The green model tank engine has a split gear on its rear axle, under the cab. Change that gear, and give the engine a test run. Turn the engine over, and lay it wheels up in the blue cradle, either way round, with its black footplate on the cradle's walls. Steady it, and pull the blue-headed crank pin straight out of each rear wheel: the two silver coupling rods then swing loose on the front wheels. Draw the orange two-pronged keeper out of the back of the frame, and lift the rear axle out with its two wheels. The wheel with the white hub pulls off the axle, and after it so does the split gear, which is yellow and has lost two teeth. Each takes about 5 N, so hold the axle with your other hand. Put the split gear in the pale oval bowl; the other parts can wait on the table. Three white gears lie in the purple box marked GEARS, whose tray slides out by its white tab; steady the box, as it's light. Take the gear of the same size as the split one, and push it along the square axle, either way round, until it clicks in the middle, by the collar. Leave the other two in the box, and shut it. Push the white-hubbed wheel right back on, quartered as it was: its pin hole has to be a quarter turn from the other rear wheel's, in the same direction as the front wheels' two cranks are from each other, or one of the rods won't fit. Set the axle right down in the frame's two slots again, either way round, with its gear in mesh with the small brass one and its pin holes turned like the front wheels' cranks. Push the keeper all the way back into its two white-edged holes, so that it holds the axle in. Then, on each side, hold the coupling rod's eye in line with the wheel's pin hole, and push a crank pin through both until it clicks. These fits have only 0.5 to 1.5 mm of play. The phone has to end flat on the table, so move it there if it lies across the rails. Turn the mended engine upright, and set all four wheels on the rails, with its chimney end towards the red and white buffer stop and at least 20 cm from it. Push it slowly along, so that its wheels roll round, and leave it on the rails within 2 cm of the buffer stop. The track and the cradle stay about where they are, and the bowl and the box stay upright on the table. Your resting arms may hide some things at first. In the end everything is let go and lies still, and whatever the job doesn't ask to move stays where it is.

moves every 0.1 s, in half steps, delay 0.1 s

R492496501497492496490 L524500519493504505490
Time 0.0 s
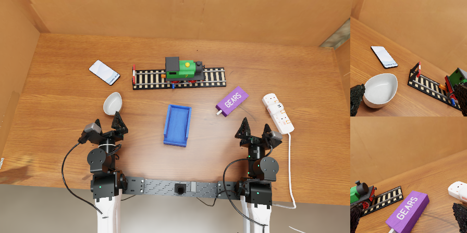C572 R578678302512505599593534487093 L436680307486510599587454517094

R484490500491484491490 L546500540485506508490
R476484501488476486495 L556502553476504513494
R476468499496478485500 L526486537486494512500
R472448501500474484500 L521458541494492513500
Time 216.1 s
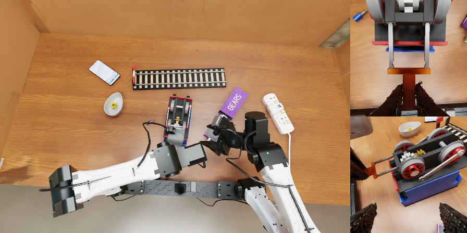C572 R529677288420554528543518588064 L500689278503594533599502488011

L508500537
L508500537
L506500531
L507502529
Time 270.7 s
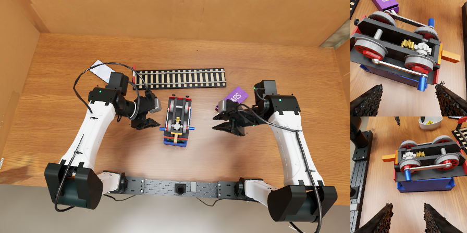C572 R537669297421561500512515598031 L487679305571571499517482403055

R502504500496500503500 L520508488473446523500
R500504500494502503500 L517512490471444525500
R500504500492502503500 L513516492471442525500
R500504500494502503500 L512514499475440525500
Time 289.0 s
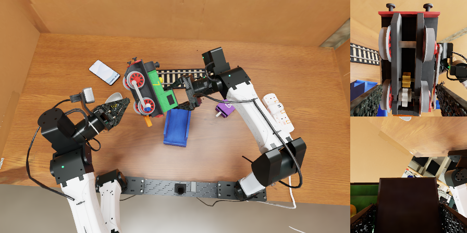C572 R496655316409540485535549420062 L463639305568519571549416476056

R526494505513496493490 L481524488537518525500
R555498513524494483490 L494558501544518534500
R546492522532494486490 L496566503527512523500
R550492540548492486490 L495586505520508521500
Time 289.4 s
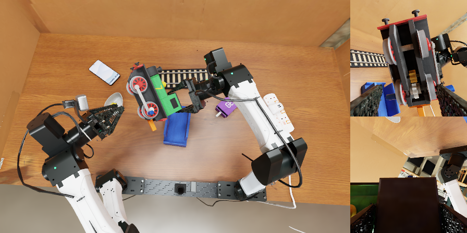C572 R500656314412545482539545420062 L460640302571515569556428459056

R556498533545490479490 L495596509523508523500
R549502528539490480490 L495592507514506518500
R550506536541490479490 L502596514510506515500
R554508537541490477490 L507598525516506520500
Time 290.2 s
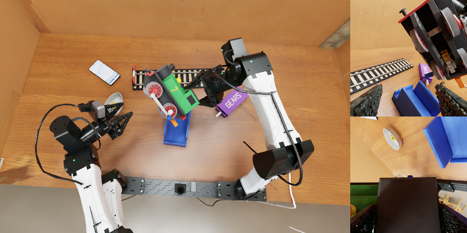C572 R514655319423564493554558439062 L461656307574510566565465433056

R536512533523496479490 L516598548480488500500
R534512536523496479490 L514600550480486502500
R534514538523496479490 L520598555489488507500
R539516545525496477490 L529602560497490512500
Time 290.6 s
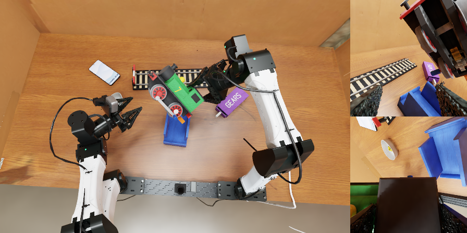C572 R519657324430572499562560450062 L468664316577509564564475427056

R536514539521498478490 L519598547489488509500
R533514544523498479490 L517598546489488511500
R532514548525496477490 L522596549498490516500
R535516557527496475490 L530604554500490518500
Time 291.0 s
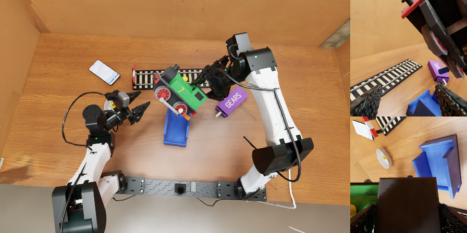C572 R522659327437577504569559457062 L474672324577508563563484424056

R532514548523498477490 L519592543496490516500
R534516548523500477490 L519584545498490518500
R536516551525500475490 L522576553506490519500
R539518557527498473490 L531578562510492521500
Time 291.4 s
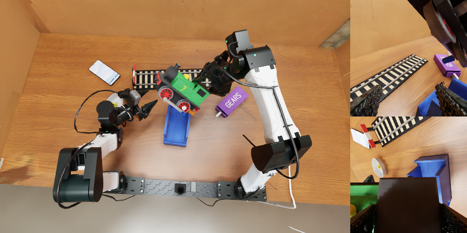C572 R525662333443582511575557466062 L480682331578510562563492423056

R537518547519500474490 L520572551504490519500
R543524558524500469490 L504554531498490514500
R550526572533498464490 L494536515497490510500
R554526585541498459490 L493528509495490507500
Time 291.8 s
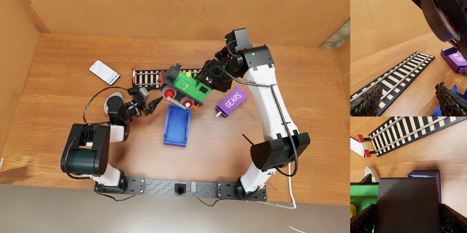C572 R528664339451585519581553475062 L484688338577511562563501422056

R559534582540498454490 L493530507493490505500
R561544578536498452490 L493532505493492505500
R566554572532500450490 L495532505491492505500
R570556575533502448490 L496526502494494503500
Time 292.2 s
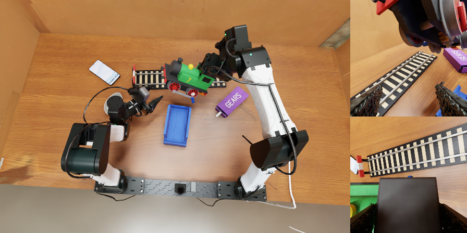C572 R531666351461584538589545492062 L484688339576512564564502423056

R573554577533504448490 L496518500494496503500
R575552576533504448490 L498514498
R577550576535504448490 L498510496
R578546572533506448490 L500504496
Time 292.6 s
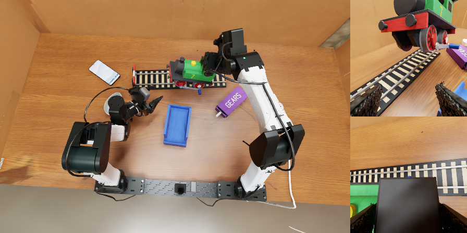C572 R536672363473580554595529505062 L483691339574515565566501425056

R577542562528510451490 L500504496
R572534551521512456490 L500504496
R564534538514514463490 L500504496
R557534529512514471490 L500504496
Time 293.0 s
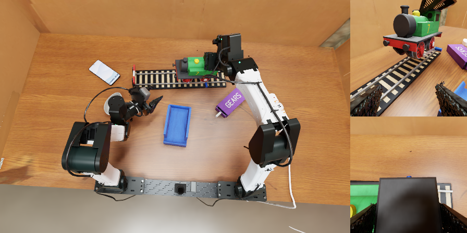C572 R540678371482574565598513512062 L483691339574515565566502425056

R552532522509516477490 L500504496
R550530518507518479490 L500504496
R550526518506518481490 L500502496
R550518518506518481490
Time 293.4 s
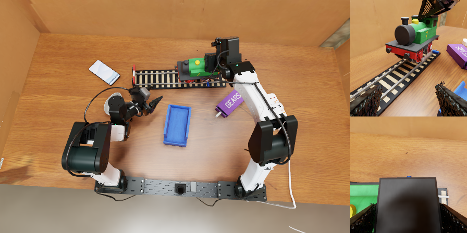C572 R541682373484572567599508514062 L483691339574515565566501425056

R548518516504520482490
R547520514504520484490
R547520514504520484490
R545518511504520486490
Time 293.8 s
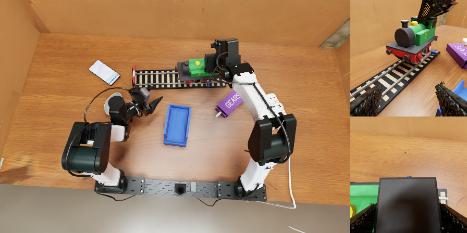C572 R541684373485572568599507515062 L483691339574515565566501425056

R547512514504520486490
R547506514506520487490
R545504513506520487490
R545504513504520486490
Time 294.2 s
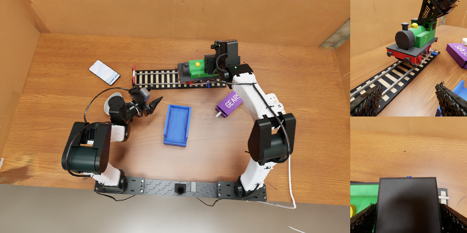C572 R541686373485572568599507515062 L483692339574515565566501425056

R545504513504520486490
R541502513504518486490
R535500510503516488490
R525496507503514490490
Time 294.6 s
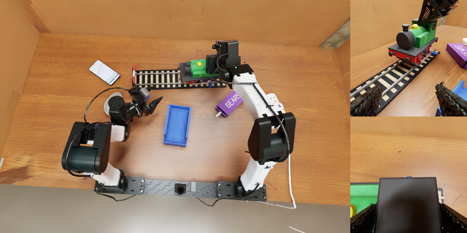C572 R544687374489572568599504511062 L483692339574515565566501425056

R516496504503510494490
R508496503502506496490
R502496502
hold
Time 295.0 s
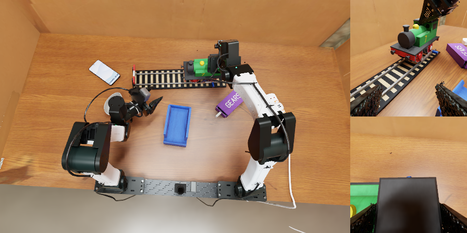C572 R547687375495572570600500507062 L483692339574515565566501425056

hold
R496498500
R496498500
R496498500
R496498500
R496498500
R496498500
hold
R498502500500500504490
R500506498499502506490
R500508498499502506490
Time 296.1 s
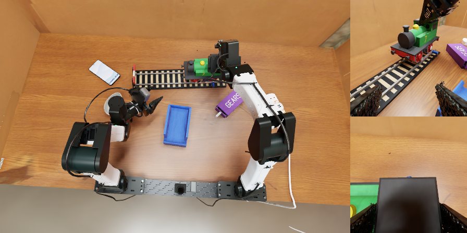C572 R547687375496572570600500506062 L483691339574515565566501425056

R502512496
R503520494
R503524492
R503524492
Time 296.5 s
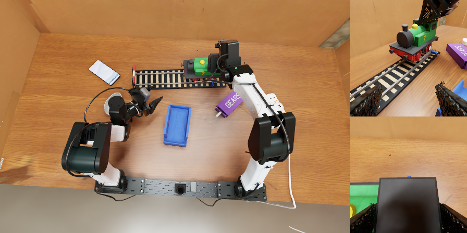C572 R547687376496571571600501505062 L483691339574515565566501425056

R503524492
R503526492
R503526492
R503522494
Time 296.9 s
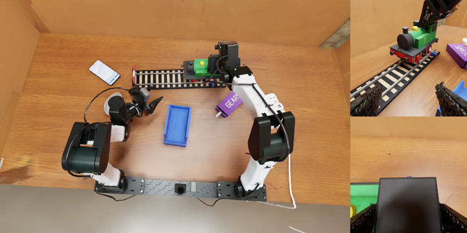C572 R547688375496570571600501505062 L483691339574515565566501425056

R503518494
R503518494
R503516494
R503516494
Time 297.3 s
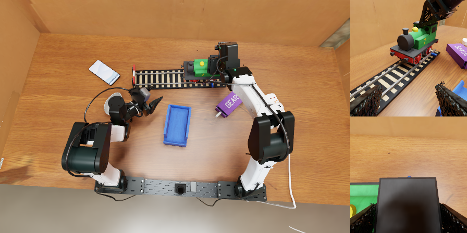C572 R547689375496571571600501505062 L483691339574515565566501425056

R503514494
R502510496
R502510496
R502510496
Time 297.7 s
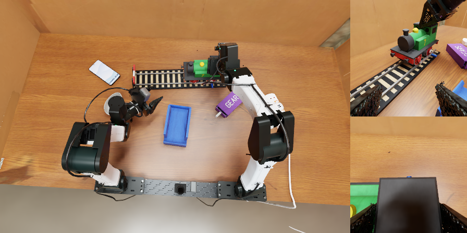C572 R547690375495571570600502505062 L483691339574515565566501425056

R500508496
R500508496
R500508496
R500508496
R500508496
R500508496
R500508496
R500508496
R500508496
R500504498
R498502498498498498490
hold
R496500500
R496502500
R496504500
R496508500
R496510500
R496510500
R496510500
R496510500
R496510498
R496510498
R496510498
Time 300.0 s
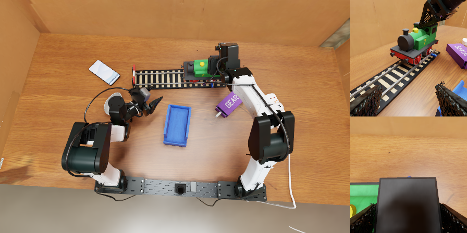C572 R547690375495571571600502505062 L483691339574515565566501425056

R498510498
R498510498
R498510498
R498510498
R500510498
R502508498
R502508498
R500506498
R498504498496502500490
R498502498
R500498500
R502502500
R502502500
R502506500
R502510500
R502510500
R502510498
R502510500
R502510498
R502510498
R500510500
R500508500
R500508500
R500506502
R500506502
R500506502
R500506502
R500506502
R500506502
R500506502
R500506502
R500506502
R500504500
R500502500498500498490
R500500500
hold
R500502500
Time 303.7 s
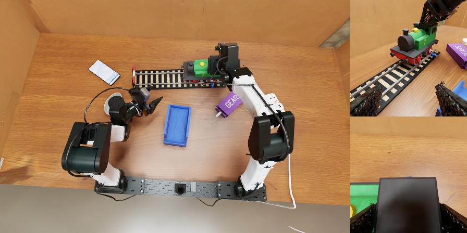C572 R547690375495571571600502505062 L483691339574515565566501425056

R500504500
R500508500
R500510498
R500512498
R500512496
R500512496
R500512496
R500512498
R500512498
R500512496
R500512496
R500512496
R500512496
R500512498
R500512496
R500512496
R500510498
R500508498496500500490
R500504498
R500500500
R500498502500502502490
hold
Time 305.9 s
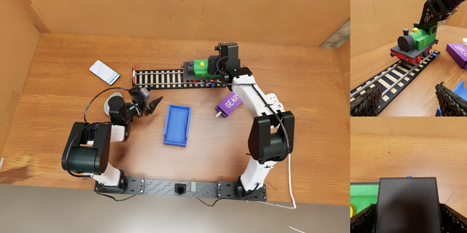C572 R547690375495571570600502505062 L483691339574515565566501425056

R500500502
R500504500
R500506500
R500510500
R500510500
R500510500
R500510500
R500510500
R500510500
R500510500
R500510500
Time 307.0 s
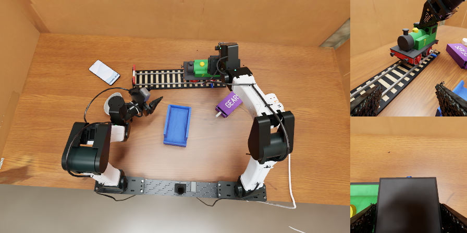C572 R547690375495571570600503504062 L483691339574515565566501425056

R500510500
R500510500
R500510500
R500510500
R500510500
R500510500
R500506500498498498490
R498504500
R498500500
R498498500
R498498502
R496502502
R498504502
R498508500
R498510500
R498510500
R498510500
R498510500
R498510500
R498510500
R498510500
R498510500
R498510500
R498510500
R498510500
R498510500
R498510500
R498506500
R500504500
R502500500498500500490
R504498500
R504498502
R502502502
R500504502
R500508500
R502510500
R502510500
R502510500
R502510500
R502510500
R502510500
R502510500
R502510500
R500510500
R500510500
R502510500
R502510500
R502510500
R498508498498502498490
R497508496
R498506496498504498490
R497504494
R497504494498504496490
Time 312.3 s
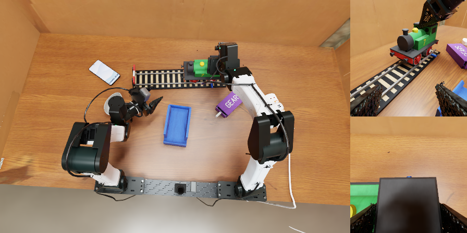C572 R547690375496571570600502503062 L483691339574515565566501425056

R497502494498504496490
R497500492498504496490
R497498492500504496490
R501500494
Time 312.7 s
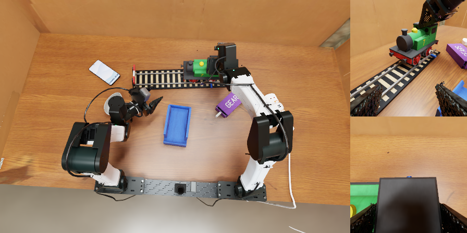C572 R547690375497571570600502501062 L483691339574515565566501425056

R505502495498500496490
R507506495498498496490
R506506497498496498490
R506508497
R504512497498494498490
R504510497498494498490
R505512495496494498490
R503512494496494498490
R502512496498494498490
R504512497498494498490
R505512495496494498490
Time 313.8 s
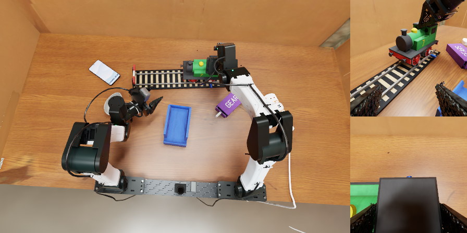C572 R546690375498571571600502501062 L483691339574515565566501425056

R503512494496494498490
R503512494
R503510494
R503512494
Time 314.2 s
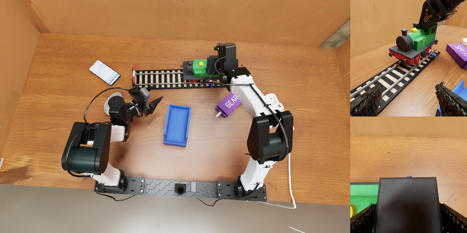C572 R546690375497571571600502502062 L483691339574515565566501425056

R503512494
R503510494
R503510494
R505506495
R505500495
R505494495
R506486497
R507486495
R507484495500500500490
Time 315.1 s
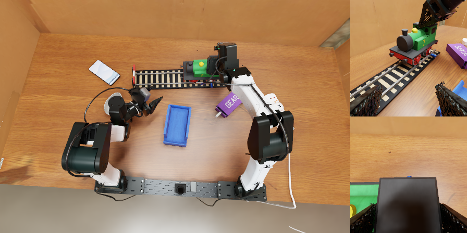C572 R547690375496571570600502504062 L483691339574515565566501425056

R505484495
R505486493
R505488495
R505490493
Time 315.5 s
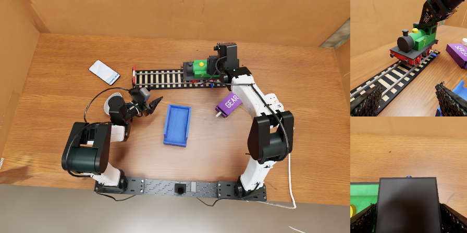C572 R547690375495571570600501505062 L483691339574515565566501425056

R505492493
R505494493
R505496495
R505496493
R505500493
R507502493
R507504495
R507506495
R507508495
R507512495
R507510495
